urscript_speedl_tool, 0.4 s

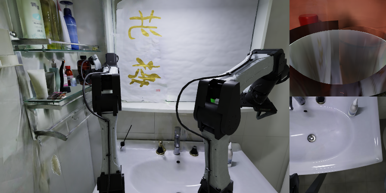R 388 246 570, 5 89 46, 99 1 -13, 98. L -332 129 855, -96 11 25, 26 4 97, 80. Camera 665, 0 28 96, 100 1 0

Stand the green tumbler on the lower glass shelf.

speedl(in_tool([0.000, 0.000, 0.000, 0.00, 0.00, 0.00]), a=5) # right
rq_move(0) # right
speedl(in_tool([-0.001, -0.020, -0.160, 0.03, 0.01, -0.05]), a=5) # left
rq_move(48) # left
